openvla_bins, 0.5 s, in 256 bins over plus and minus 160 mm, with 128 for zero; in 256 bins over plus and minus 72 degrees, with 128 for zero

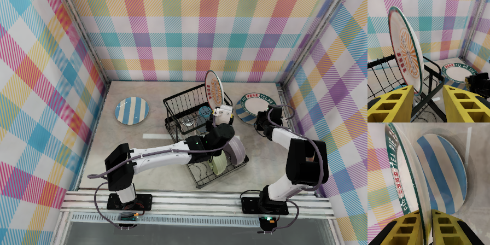R 407 -31 1034, 8 -31 95, -7 95 31, 8. L 157 -35 777, 30 -70 64, 95 23 -20, 34. Camera 962, -1 -53 -85

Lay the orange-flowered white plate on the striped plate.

124 136 165 130 129 125 0 124 108 145 127 124 123 93
